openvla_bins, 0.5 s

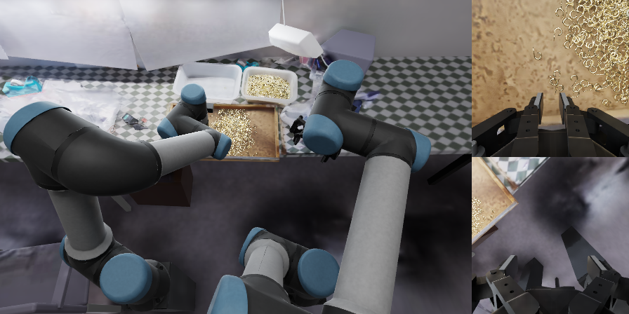R 215 -19 826, -2 51 86, 77 56 -32, 85. L -137 -57 1133, -2 49 87, 99 11 -4, 21. Camera 1018, 1 -48 -88

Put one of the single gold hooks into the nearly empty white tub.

128 128 128 128 128 128 255 132 123 147 129 121 114 62
